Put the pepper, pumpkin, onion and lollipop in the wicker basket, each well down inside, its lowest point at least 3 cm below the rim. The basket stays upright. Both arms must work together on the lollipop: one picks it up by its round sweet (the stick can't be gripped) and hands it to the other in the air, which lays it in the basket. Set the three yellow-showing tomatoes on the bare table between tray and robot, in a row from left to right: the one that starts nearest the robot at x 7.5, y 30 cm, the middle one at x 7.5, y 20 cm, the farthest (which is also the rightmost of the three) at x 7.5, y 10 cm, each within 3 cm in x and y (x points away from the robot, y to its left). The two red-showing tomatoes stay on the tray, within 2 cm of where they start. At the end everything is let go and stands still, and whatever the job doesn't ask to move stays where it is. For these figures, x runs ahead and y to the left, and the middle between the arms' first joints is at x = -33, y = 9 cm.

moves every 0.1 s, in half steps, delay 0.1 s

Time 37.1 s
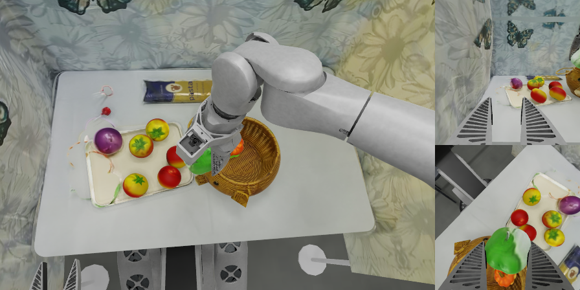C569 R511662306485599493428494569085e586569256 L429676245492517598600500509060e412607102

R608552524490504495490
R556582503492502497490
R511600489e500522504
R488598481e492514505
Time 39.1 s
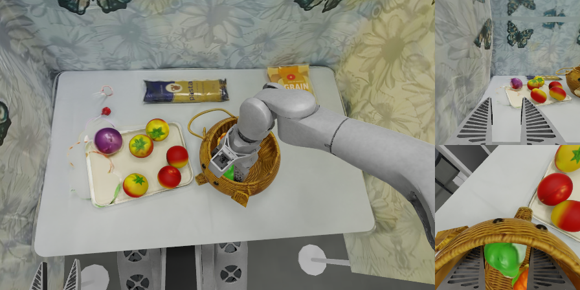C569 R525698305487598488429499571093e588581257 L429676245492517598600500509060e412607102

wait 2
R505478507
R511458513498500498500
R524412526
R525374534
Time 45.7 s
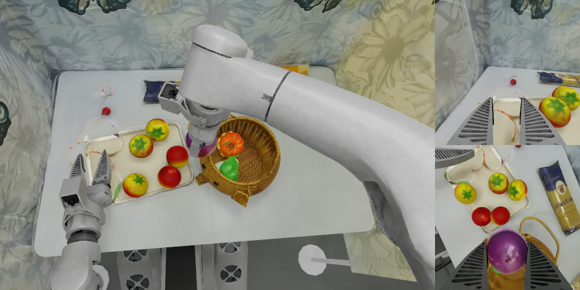C569 R506666319495600505533497594079e563570263 L432686314480542589597499523055e421662160

R641480492492492477490e536446479 L516514616473484492500
R621504497494492481490 L514510610475486492495
R607534493493492483490 L519506604477488490495
R573568492497494490490 L517502576485492493500
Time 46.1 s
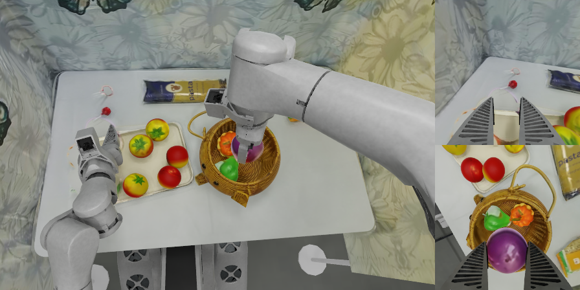C569 R540667315514599496528500596079e572562259 L432692336471562573593500536051e437662197

R539590493 L518496552490496495500
R523598492 L504500522494496499500
R513592491 L501496508
R503578494
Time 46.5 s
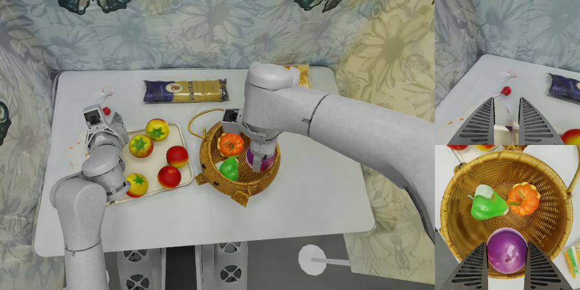C569 R549682314518598496527499596079e577569259 L435692345471567568592500540050e443657212

R498566496
R496552500
R492540501
R490526503
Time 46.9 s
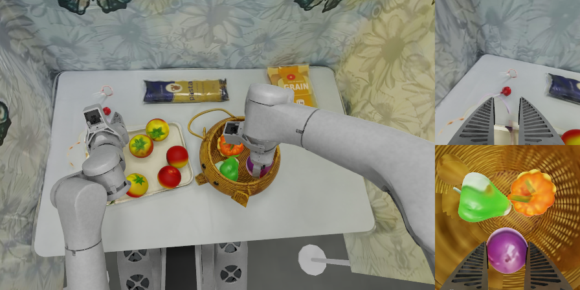C569 R552697313518598495526500596079e578578260 L435692345470567568592500540050e443656212

R490516505
R490506505500500502515
R489502507500500502515
R488500505502498502513
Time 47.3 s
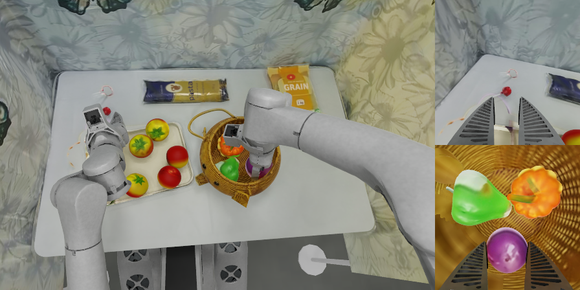C569 R552700313518598495527500596080e578580261 L435692345470567568592500540050e443656212

R490498505
R490496505
R489496507
R493496505
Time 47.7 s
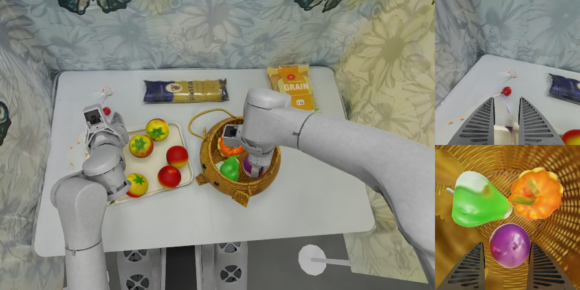C569 R552700313517598495526500596092e578580261 L435692345470567568592500540050e443656212

R496498504
hold
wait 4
R492480501 L495512512
R484458505 L490526525
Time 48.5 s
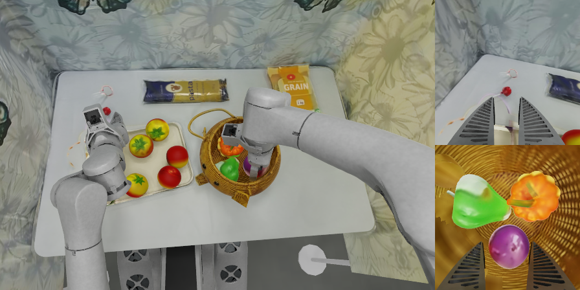C569 R551700313517599495526500597092e578579261 L435693345470567568592501540050e442656213

R473408512 L478538544
R467370515 L471546556
R470362517 L472540550
R478370518 L474530542502500500500
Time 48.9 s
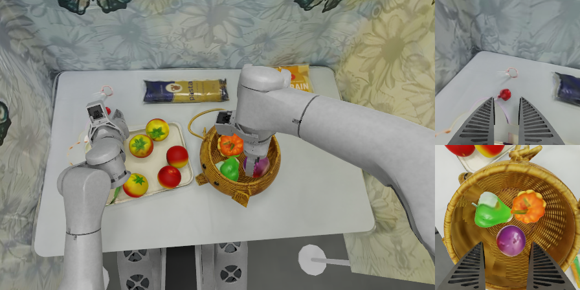C569 R544681314516599494525502597092e575570260 L432702353471568567592501539050e438654217

R491408515 L483518529
R497440512 L486508519
R504472504 L493502511502500500489
R506490505 L495498506502500500489
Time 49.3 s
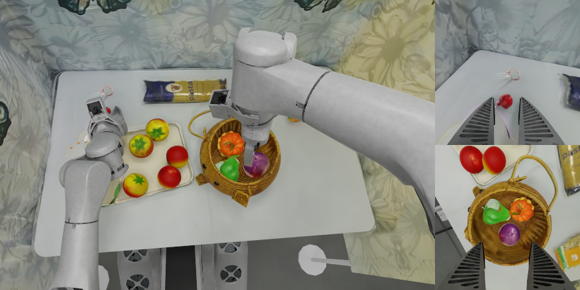C569 R541665316516599495525501597092e571561259 L429706358471568568592501539047e436651220

R508498503 L494498501502498500469
R508498503e490486497 L496498502502498500474
R508498503e492486497 L496498502502500498489
R499494506 L498500500500500498489
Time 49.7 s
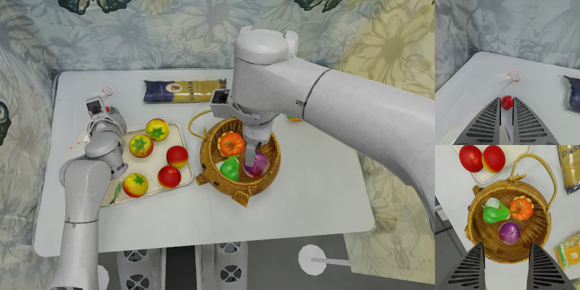C569 R542665316517598495526500597092e571559258 L429706359471567568592500539024e435651220

L498500500500500500489
hold
hold
hold
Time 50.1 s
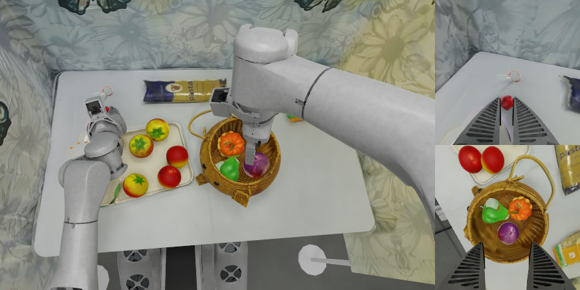C569 R541664316517599496526500597092e571559258 L429706359471567568592500539024e435651220

R496494496498500504500 L503480494
R489488491499500508500 L507458487
R474470482498500520495 L521424470506504503490
R456454472498496528495 L534400455512510505490
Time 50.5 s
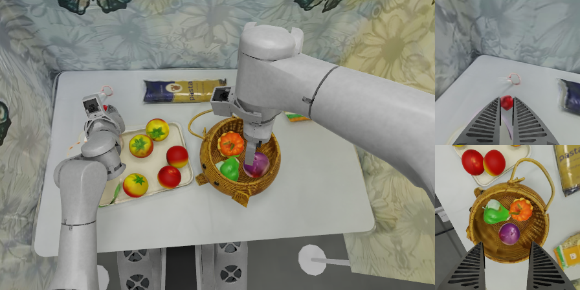C569 R540663315512599495526502597092e573557257 L429699357470566569592500539024e436652218

R441438467497494536491 L547406440519516510490
R431428458496494542494 L552418432527522514490
R431424458496496544491 L557432419536528523490
R431424458496494544494 L560430411544532528490
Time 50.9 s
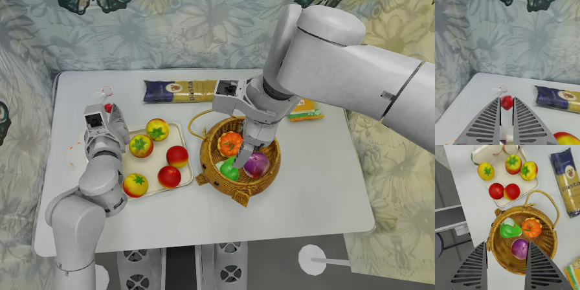C569 R528651308487599493521510597080e585553251 L441678346476550583597502526024e433659203

R429424458496494544492 L560442409542532528490
R430422456496494544494 L556446415540532528490
R433426458496494542491 L557448421540532526490
R437430458496494540494 L559448423538530523490
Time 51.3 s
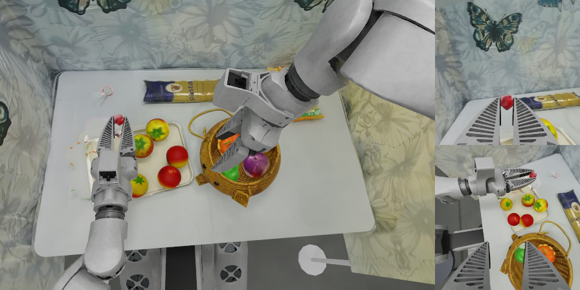C569 R514636299459590489513518598068e597554244 L454664330491519598599516506024e414660178

R447440463497496534494 L563446423538530523490
R454448470497496530500 L565444423538530523490
R462458479500496524500 L569444420540534526490
R470468481498496520500 L574440416542536526490
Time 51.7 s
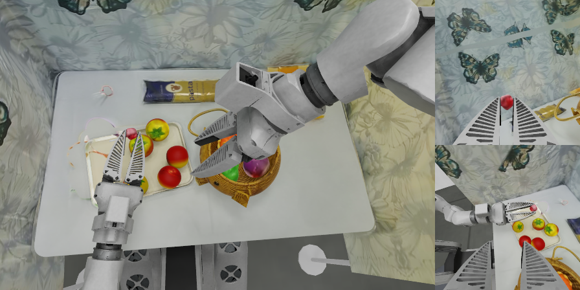C569 R504624293439578486506522597061e604558240 L467651315512490599594533492024e400652167

R479480484499498514500 L582436409546538528490
R485488487499498508500 L587432405550538530490
R491494493 L571440418542534526490
R494498495 L556448435534528521490
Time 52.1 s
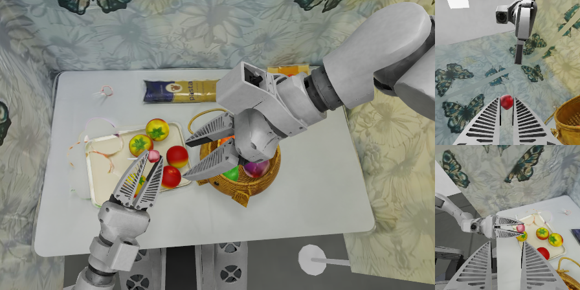C569 R500620291434573485503522597061e606560239 L482638299538466586584553484024e392644167

R496500496 L538462457525518514490
R496498496 L522474474515512507490
R496498498 L511486487508506505490
R496500498 L507494495
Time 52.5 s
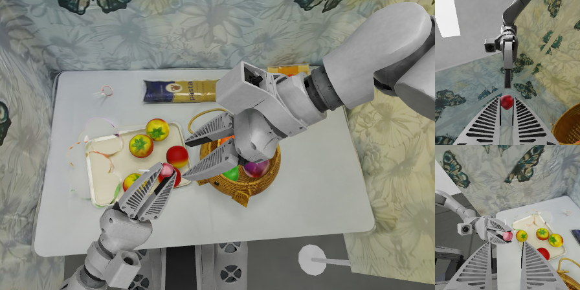C569 R500620291433573485503522598061e606560239 L490631289553457573575564483024e388640170

R496500498 L504498498
L504498498
L504498498
L504498498
hold
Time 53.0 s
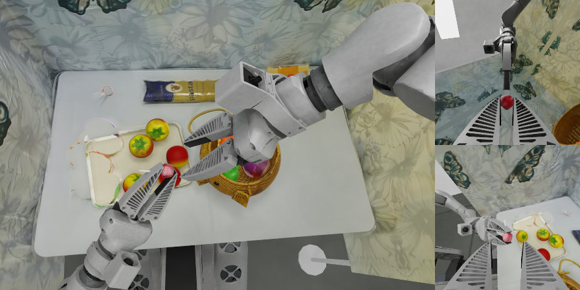C569 R500620291433573485502522597061e606560239 L490630289554457572574565483024e388640171

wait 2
R490512497500500500494
R478524494500500500494
R469536491498500500494
R465542491
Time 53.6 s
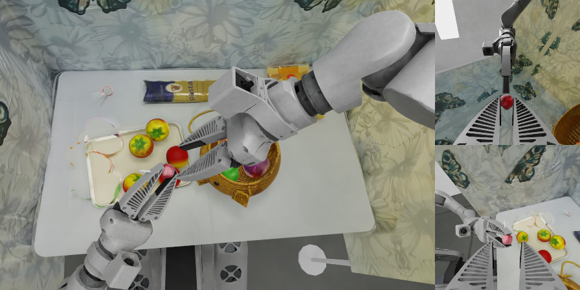C569 R497622290433573485502522597055e606561239 L491630289554457572574565483024e388640171

R471540491
R475532490
R482520494
R490514495
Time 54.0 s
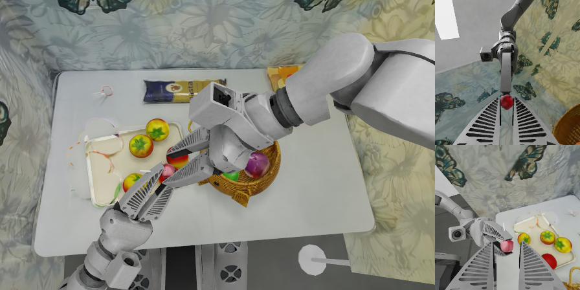C569 R491629288433573484503523597052e604563242 L491630289554457572574565483024e388640171

R496508498502500500487
R498504500500500500487
R502500502500500500468
R502500502500500500473
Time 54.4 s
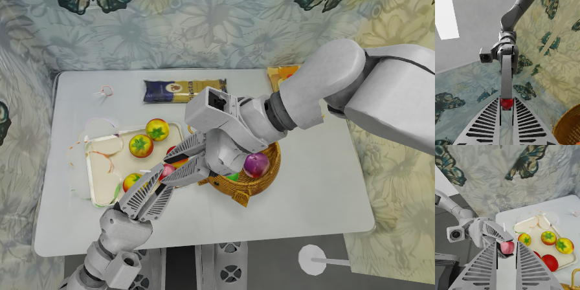C569 R490631288433573485502523597032e604563242 L491630289554457572574565483024e388640171

R500500500500500500487
R502500500500500500487
R502500500500500500487
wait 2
L498502500500500500527
